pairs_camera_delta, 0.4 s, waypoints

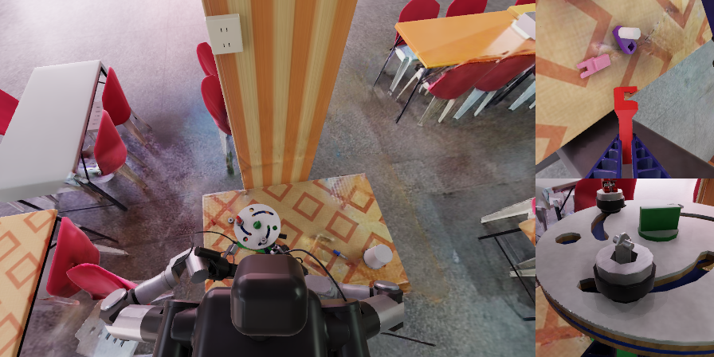R -15 299 1106, -67 -47 57, 70 -64 31, 16. L -79 425 1054, 66 37 65, 75 -24 -62, 10. Camera 1314, -2 -48 -88

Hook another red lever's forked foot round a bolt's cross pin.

R: position x=+0 y=+0 z=+0 rotation rx=+0.0 ry=-0.1 rz=+0.0 grip=-16 | L: position x=+2 y=-38 z=-18 rotation rx=-16.5 ry=-5.7 rz=-18.0 grip=-10
